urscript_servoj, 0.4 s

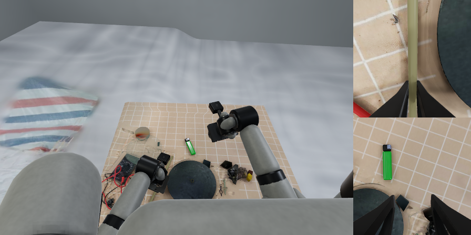R joints 7 9 -16 -122 0 82 -4, 509 -99 169, 46 15 -88, 30 -95 0, 43. L joints 21 22 -19 -117 -1 76 -6, 360 138 16, 18 -7 -98, -38 -92 0, 9. Torso joints 560. Base. Camera 63 61 738, 69 0 -73, -1 -100 0
servoj([0.1261, 0.1523, -0.2735, -2.1227, 0.0072, 1.4306, -0.0630]) # right
rq_move(133) # right
servoj([0.3596, 0.3880, -0.3253, -2.0411, -0.0196, 1.3312, -0.1091]) # left
rq_move(229) # left
set_torso([0.560])
set_base([0.000, 0.000, 0.0000])

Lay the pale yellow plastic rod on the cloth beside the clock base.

rq_move(130) # right
servoj([0.3482, 0.3926, -0.3253, -2.0292, 0.0269, 1.3227, -0.0859]) # left
rq_move(255) # left
set_base([0.000, 0.000, -0.0001])
